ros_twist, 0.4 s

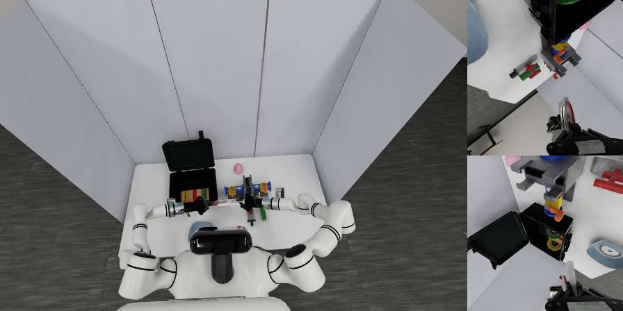R 357 -68 247, 27 87 -41, -82 -2 -58, 10. L 348 68 255, 21 -95 -25, 81 3 58, 3. Camera -125 -44 1376, 56 -1 -83, -4 -100 -2

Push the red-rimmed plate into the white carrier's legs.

right_twist: {linear: {x: 0.000, y: 0.000, z: 0.000}, angular: {x: 0.00, y: 0.00, z: 0.00}}
right_gripper: {position: 0.000}
left_twist: {linear: {x: -0.001, y: -0.037, z: 0.001}, angular: {x: 0.00, y: 0.00, z: 0.00}}
left_gripper: {position: 0.000}
